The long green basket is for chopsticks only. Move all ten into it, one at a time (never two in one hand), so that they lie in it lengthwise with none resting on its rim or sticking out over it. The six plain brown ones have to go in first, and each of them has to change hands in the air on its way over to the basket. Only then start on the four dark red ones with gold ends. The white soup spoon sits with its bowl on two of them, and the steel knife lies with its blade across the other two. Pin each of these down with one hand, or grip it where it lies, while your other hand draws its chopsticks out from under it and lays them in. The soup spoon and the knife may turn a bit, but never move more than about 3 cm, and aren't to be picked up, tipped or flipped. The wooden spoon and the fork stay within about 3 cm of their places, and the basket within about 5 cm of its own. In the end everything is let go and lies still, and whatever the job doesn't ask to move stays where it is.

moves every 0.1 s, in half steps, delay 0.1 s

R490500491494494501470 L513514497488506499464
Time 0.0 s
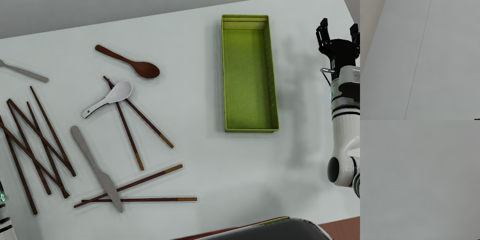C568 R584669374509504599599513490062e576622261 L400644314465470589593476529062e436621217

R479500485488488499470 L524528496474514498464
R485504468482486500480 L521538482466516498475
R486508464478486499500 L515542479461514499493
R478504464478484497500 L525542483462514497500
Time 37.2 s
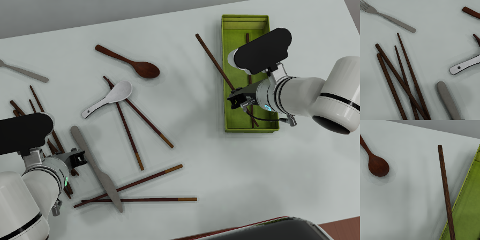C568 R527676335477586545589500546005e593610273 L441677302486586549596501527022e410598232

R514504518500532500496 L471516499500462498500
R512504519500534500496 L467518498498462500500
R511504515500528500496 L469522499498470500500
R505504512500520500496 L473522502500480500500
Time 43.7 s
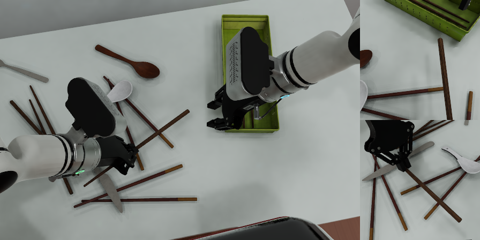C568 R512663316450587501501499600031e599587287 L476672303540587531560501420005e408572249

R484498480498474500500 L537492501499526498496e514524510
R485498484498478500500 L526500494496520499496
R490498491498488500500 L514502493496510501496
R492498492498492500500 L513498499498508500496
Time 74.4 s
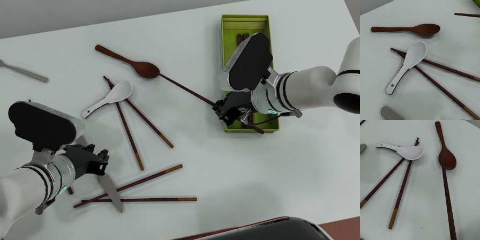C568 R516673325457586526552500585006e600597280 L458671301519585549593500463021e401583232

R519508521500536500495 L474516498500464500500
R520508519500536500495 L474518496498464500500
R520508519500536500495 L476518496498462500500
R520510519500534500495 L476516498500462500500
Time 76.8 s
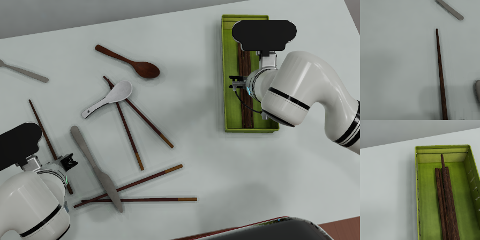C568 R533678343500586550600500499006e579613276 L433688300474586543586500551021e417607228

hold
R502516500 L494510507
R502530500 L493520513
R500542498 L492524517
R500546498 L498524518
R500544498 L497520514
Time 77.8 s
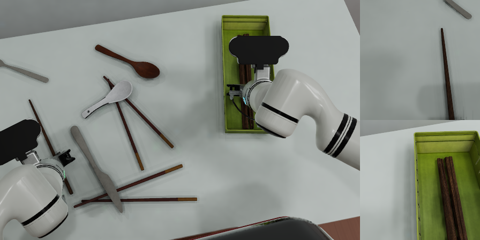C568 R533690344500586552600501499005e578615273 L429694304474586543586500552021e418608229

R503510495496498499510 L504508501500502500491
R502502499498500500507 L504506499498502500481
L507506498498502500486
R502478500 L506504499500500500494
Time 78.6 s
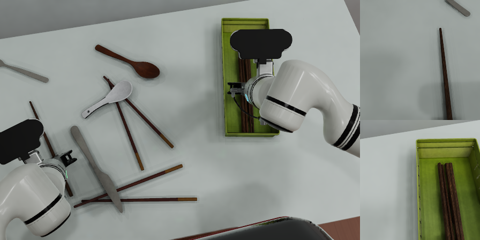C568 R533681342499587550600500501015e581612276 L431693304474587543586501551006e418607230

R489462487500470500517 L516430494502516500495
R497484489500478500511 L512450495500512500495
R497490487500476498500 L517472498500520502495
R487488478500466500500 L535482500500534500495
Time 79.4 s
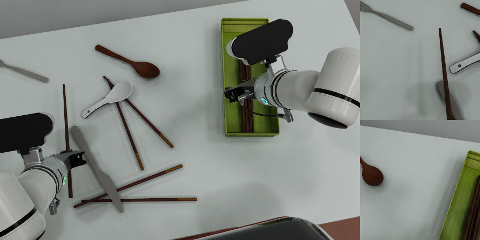C568 R526671335477587544589500545031e594605278 L442680303492587549599500516006e409598229

R487488476500462500500 L541488502500538500495
R489488479500464500500 L541488502502538500495e484474504
R487486478500462500500 L541488502500540500495
R487484478500462500500 L543490500500538500495
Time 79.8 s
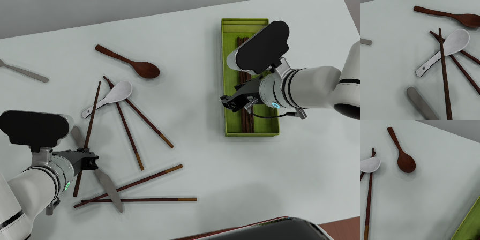C568 R523669330466587536573500568031e600599279 L451678303506587550599501487006e405593231

R486486480500462500500 L540486506502538500495
R488486481500462500500 L541490502500538500495
R486486480500464500500 L538488503500538498495
R486486480500464500500 L538488503500538498495
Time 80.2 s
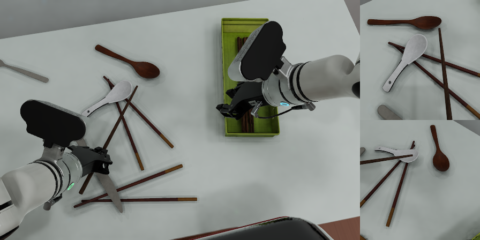C568 R519666325457587525550500586031e604593281 L460676303520587546592500460006e404586235

R485488478500462500500 L538486505500538500495
R484488480500464500500 L540484506502538500495
R483490477500464500500 L544484507502538499495
R485492478500462500500 L542486506500536500495
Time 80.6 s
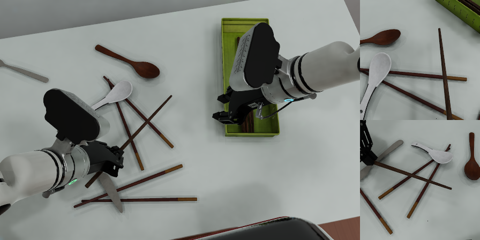C568 R516664320452587513524499597031e603588284 L469674302532587538576500435006e404577242

R485496476498462500500 L541484508500536500495
R483498477498464501500 L545482509500538498495e520488530
R479498476500466502500 L541486508500532498495e517508516
R482498479498472500500e475492517 L538494497497526497495
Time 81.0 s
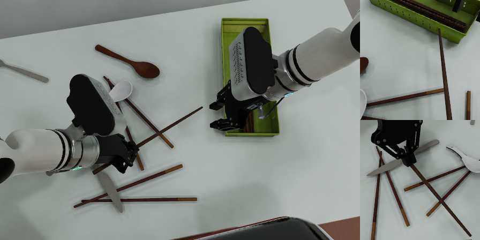C568 R513664315450587499497499600031e599587287 L477671303541586529555502416006e408571249

R486498482498476500500e477492517 L529498491496522499495
R492498492500486500500 L521496499499510498495
R492500490500490502500 L516500496498510500495
R494500490500488500500 L517498498498514500495
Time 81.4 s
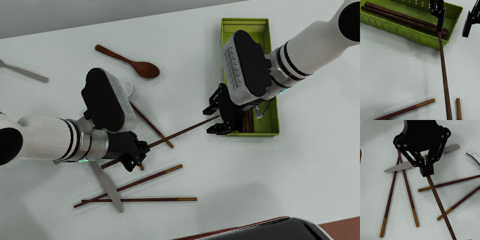C568 R511663313451587492483499598031e596586290 L481671303545586522543501410006e410573251

R492500490498486500500 L519496498498514500495
R492498490500486500500 L520498495498514500495
R493498488500486500500 L519496497500514500495
R492498490500488502500 L517496498500510500495
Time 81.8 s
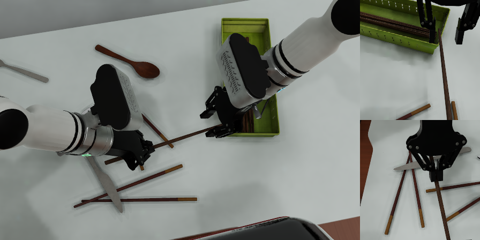C568 R510663311452587487473500596031e593586291 L484670303547586518534501406006e412574253

R495500495 L511498498
L507500498
L505500497
hold
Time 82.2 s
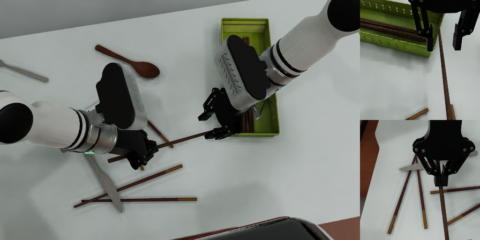C568 R509663310452587485470500595031e592587291 L485670303547587516531501405006e413575254

hold
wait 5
R490510498
R483518496
R477526494
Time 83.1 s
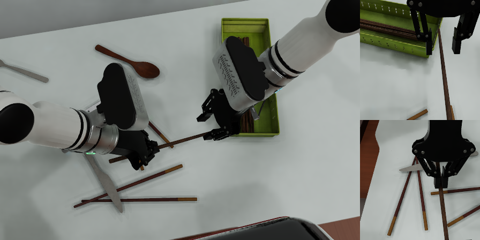C568 R508665310452586485470500595031e591587291 L486670303548586516531501405006e413575254

R477528494
R481526493
R484522496
R492512500500500498469
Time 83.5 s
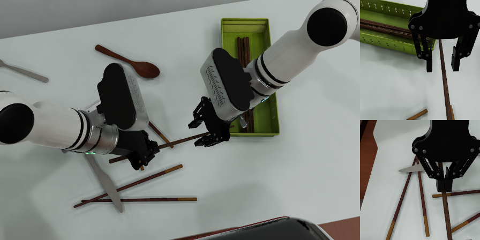C568 R505670309452586485470500595031e588590291 L486670302548586516531501405006e413575254

R496504499500500498469
R498500500500500500481
R499500504
hold
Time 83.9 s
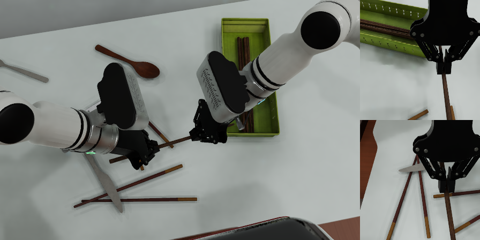C568 R504671308453587485470500595005e587591291 L486670303548586516531501405006e413575254

hold
L498500500498500500521
L498500500498500500521
L500500500500500500517
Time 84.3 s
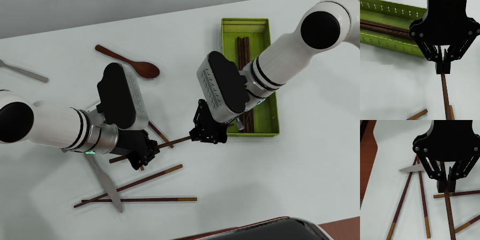C568 R504671308453587484469500595005e587591291 L486670303548586516531501405009e414575254

L501498504
hold
hold
hold
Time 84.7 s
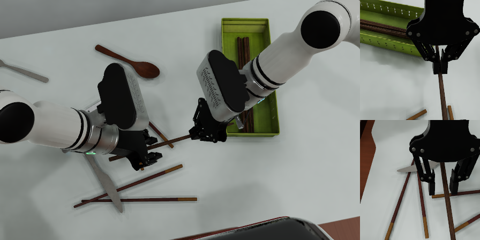C568 R504671309452587485470500595005e587591291 L486670302548586516530500405025e413574254

L494480501
L490460500500498500500
R510502509500514500496 L481458502500484500506
R518504519500530500496 L475468502500472500506
R527508525500536498496 L470490503502468500500
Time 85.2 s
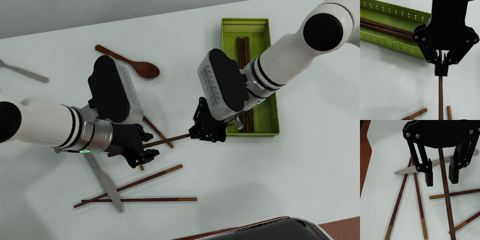C568 R504671310451586488477501597005e589591291 L484664302547586518539499408028e411570253

R529508526502536499496 L473502508504464501500
R526506527502536500496 L474508504503464503500
R529508526502536500496 L480504505504468501500
R527508525502536499496 L480506505504468501500e485534478
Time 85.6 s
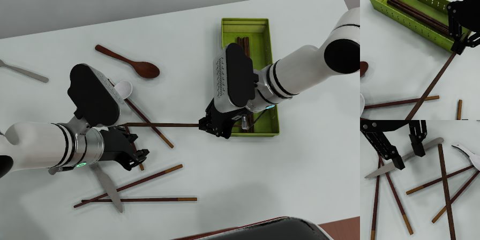C568 R509672315450586501504501600005e596591287 L478665302539587531563499422030e408566250

R527508523500536498496 L477510503501466502500e484550471
R525506525502534500496 L477518494500464502500
R525506525502534500496 L479518493500464500500
R525506525500536500496 L481514495500464500500
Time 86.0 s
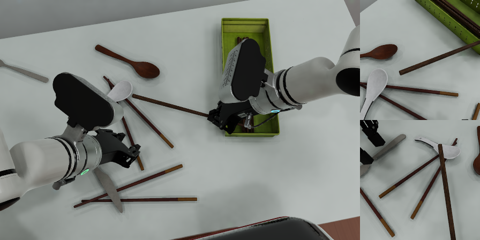C568 R514673320452587515531501595005e600593283 L473666304529586541582500442030e406574246

R523506524500536498496 L480514497500464500500
R521508522502534499496 L482512498500464500500
R520506519502534500496 L483514496500464500500
R522506520500534500496 L484512498500464500500
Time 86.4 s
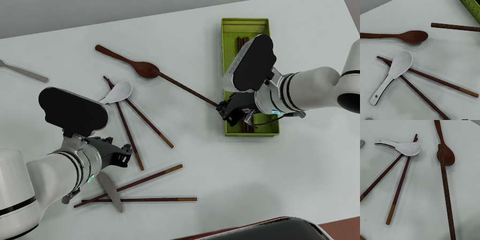C568 R519674325458587527555500583005e602596280 L468669304516586548594500467030e407584243

R520506519500534500496 L484512498500464500500
R519506521500536500496 L485510501500464500500
R520508519500536500496 L486512499500462498500
R518506519500534500496 L484512500500462498500
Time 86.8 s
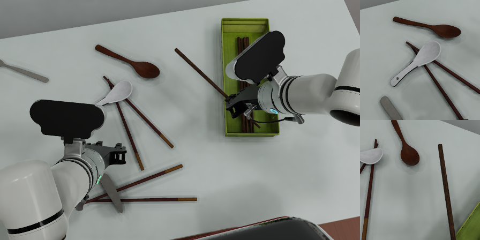C568 R524675330467587537575500566005e600602277 L463671304503586550600500494030e412592243

R518506519500534500496 L482512498500462500500
R518506521500536500496 L482512500500462500500
R520508519500536500496 L484512500500462500500
R518506521500536500496 L481512502500462500500
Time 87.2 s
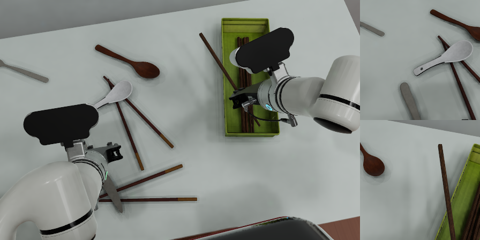C568 R528676335478587545590500544005e595606276 L458674304488586549597500522030e419599244

R518504521500536500496 L484512500500464500500
R514504518500532500496 L481516502500468500500
R511504515500524500496 L483518502500474500500
R507502512502520500496 L483516502500480500500
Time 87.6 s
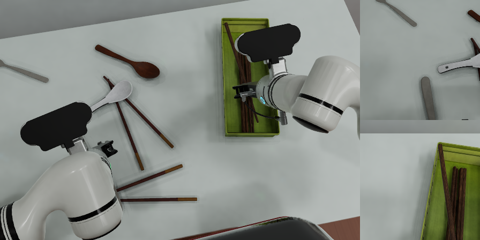C568 R532677339489587548597500522005e589610275 L454676304478586545590500544030e425603245

R504502509502514500496 L490512500500488498500
R504502507500512500496 L490510500500494498500
R506500508500512500496 L492512500
R506500508500512500496 L489510503502498500500
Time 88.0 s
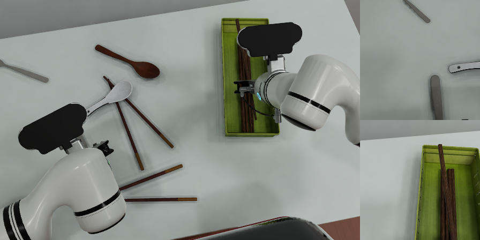C568 R534678341495587550599500511005e586611276 L451679304474587542585500552030e426605244

R506502508500512502496 L487510501
R506502508500514500496 L489512502500496500500
R505502505500512500496 L489510502
L496504501
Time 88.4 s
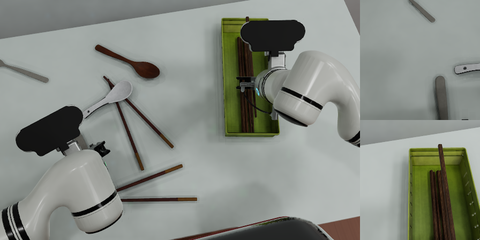C568 R536678343500587550600500500005e583612276 L449682304473586542584500554030e426605243

hold
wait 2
R499512496
R498526489
R499542485
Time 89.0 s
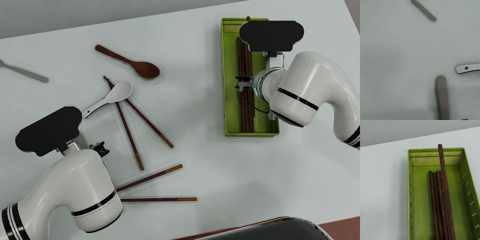C568 R536678343501586550600500499005e582612276 L449682304473587542584500554030e426605243

R499548487
R499544494
R499540496
R500528498
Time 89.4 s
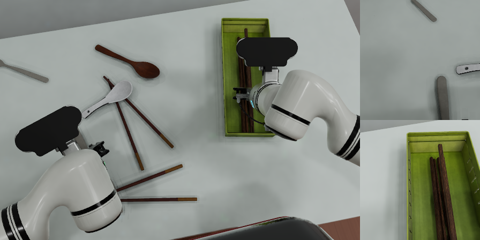C568 R536688341501587550600500499005e581615273 L449682304473587542584500554030e426605243

R499520498
R498510500500498500514 L496518509
R499504498500498500511 L491534520
R499502498500498500508 L486544523
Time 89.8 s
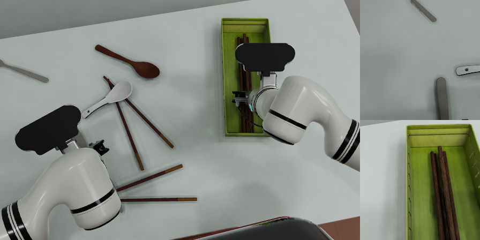C568 R536691341500587550600500499010e581615272 L448684306473586542584499555030e426605243

Re506492510 L488546522
R500478500e509488515 L492538517
R501454502 L495528513
R498434501502496500500 L500518508
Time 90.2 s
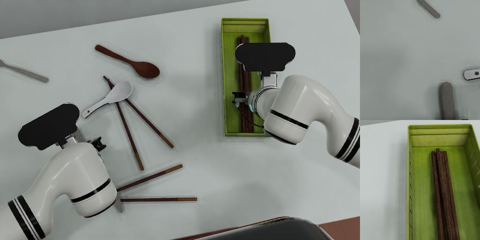C568 R536689340500587550600500500015e582614273 L445692310473586542584500555030e427606243

R495430495500492500500 L501510504
R497448497500494498500 L504504501
R488472491502482499506 L502504500500502502491
R473486477500466500506 L502504500500502502491
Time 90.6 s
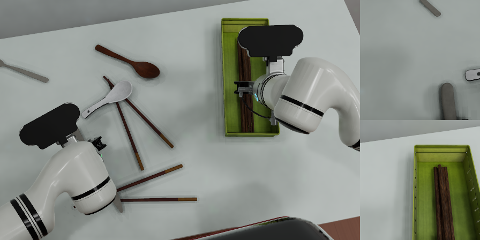C568 R535678340498587550600500503015e584611276 L445694311473587542584499555030e428607243

R472496472500462500500 L502504499500502500472
R475502475500464500500 L502504499500502500477
R472504472500462500500 L502502499500500502486
R472502472500462500500 L502502499500500502486
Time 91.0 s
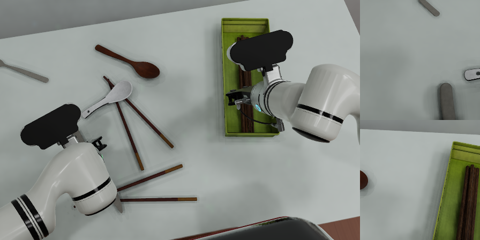C568 R527676334484586548595500532020e590609276 L445694311473586543584499554015e428607243

R472504472498462500500 L500502498500500500486
R474504473498462500500
R474502473500464500500
R472502472500464500500
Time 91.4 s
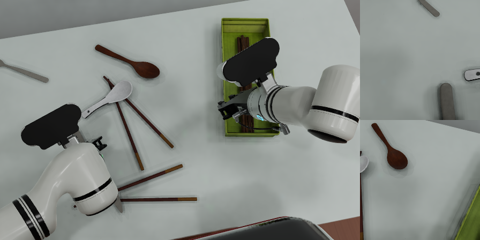C568 R521676329471587541582500558020e595606277 L445694311473586543584500555015e428607243

R470502472500462500500
R471502474500462500500
R473502475500462500500
R471502474500464500500
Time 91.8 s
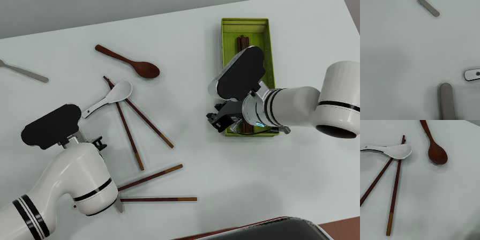C568 R514677323461587531562499579020e597601279 L445694311473586543584500555015e428607243

R471502474498464500500
R471502474498462500500
R471500476500464500500
R471500474500464500500
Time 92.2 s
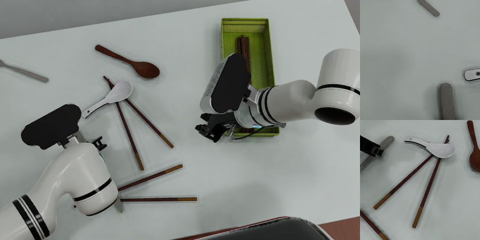C568 R508677317454587519537499593020e596596284 L445694311473586543584500555015e428607243

R470502472498464500500
R471502474498464500500
R469500474498464501500
R466500471498464501500
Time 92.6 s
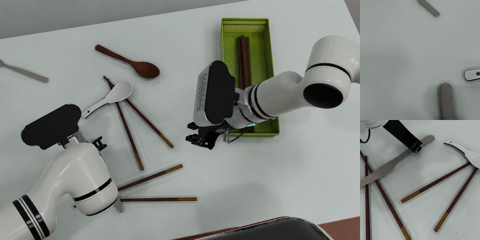C568 R502678312451587506510499600020e592593288 L445694311473586543584500555015e428607243

R466502469498464500500
R467502467498464500500
R465504467498464500500
R465506467496462499500
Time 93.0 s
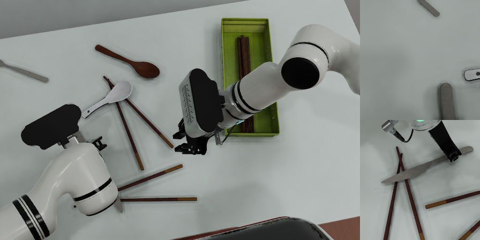C568 R496678307450587494486499599020e585593291 L445694311473586543584500555015e428607243

R465516467496474499500
R470524472498488500500
R478526474498490500500
R483522484500492500500
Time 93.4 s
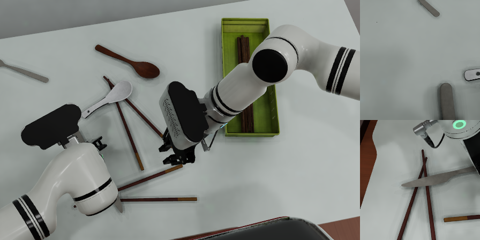C568 R489681301453587483466500594020e575595292 L445694311473586543584500555015e428607243

R487516486
R492514490
R496514493
R496516493
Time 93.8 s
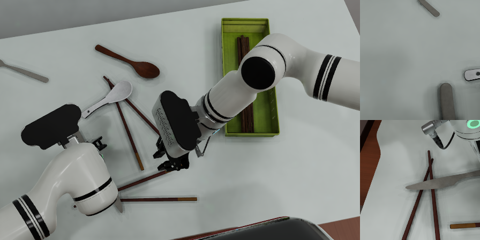C568 R487684299453586482464499593020e572597291 L445694311473586543584500555015e428607243

R496516493
R496516493
R497514495 Le498494508
R501508496 Le498494508
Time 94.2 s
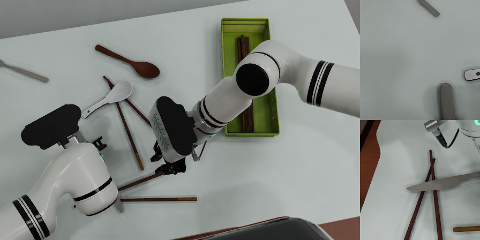C568 R485686298453586482464499593020e570598290 L445694311473586543584499555015e428607243

R502504499
hold
hold
hold
hold
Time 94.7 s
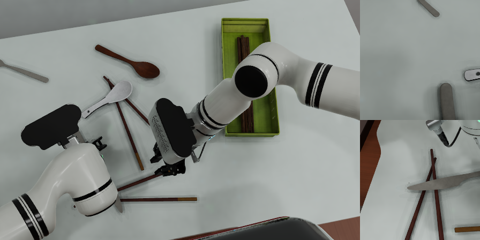C568 R485687297453586482463499593020e570599290 L445694311473586543584499554015e428606244

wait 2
R499506498
R498510493
R496510491
R498510491
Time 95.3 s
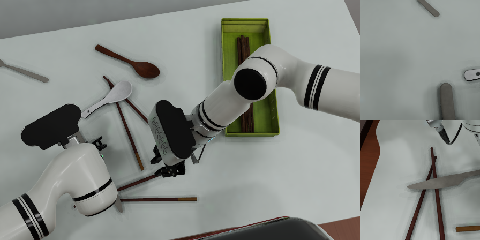C568 R485688297453587482464500593020e570599290 L445694311473586543584499554015e428606244

R496512491498498500500
R498512491
R494508490
R492508492
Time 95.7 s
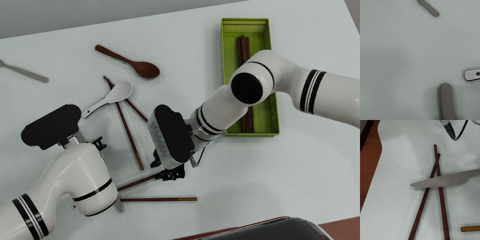C568 R485691296454587481463501593020e569600289 L445694311473586543584499554015e428606244

R493510494
R495512495
R493512494
R495510495
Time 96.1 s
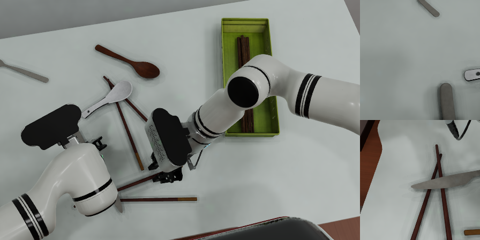C568 R484693295454587481463501593020e567601288 L445694311473586543584499554015e428606244

R497508495
R499508498
R499508498
R499506498
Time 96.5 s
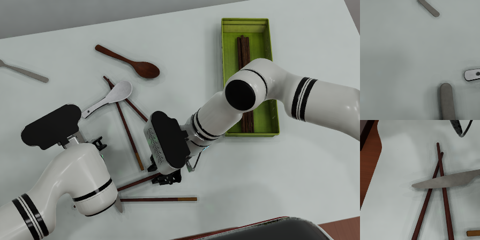C568 R483694295454587481463501593020e566602287 L445694311473586543584499554015e428606244

R499506498
R499506498
R500500500
R500500500
